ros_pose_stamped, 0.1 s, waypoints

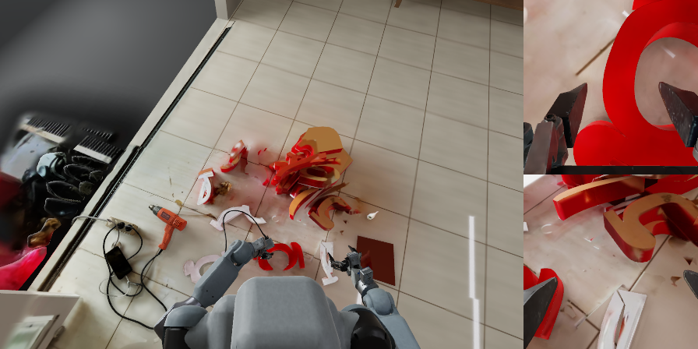R 289 -329 225, 75 23 -61, 30 -96 0, 101. L 324 -21 76, 21 -46 -86, -91 -42 0, 61. Camera 71 37 1482, 43 -1 -90, -1 -100 1
right_pose: {position: {x: 0.2889, y: -0.3286, z: 0.2249}, orientation: {x: -0.888, y: -0.134, z: -0.435, w: 0.066}}
right_gripper: {position: 0.1014}
left_pose: {position: {x: 0.3245, y: -0.0208, z: 0.0762}, orientation: {x: 0.815, y: -0.517, z: 0.220, w: 0.143}}
left_gripper: {position: 0.0610}

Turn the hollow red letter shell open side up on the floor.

left_pose: {position: {x: 0.3287, y: -0.0207, z: 0.0401}, orientation: {x: 0.816, y: -0.516, z: 0.220, w: 0.141}}
left_gripper: {position: 0.0602}
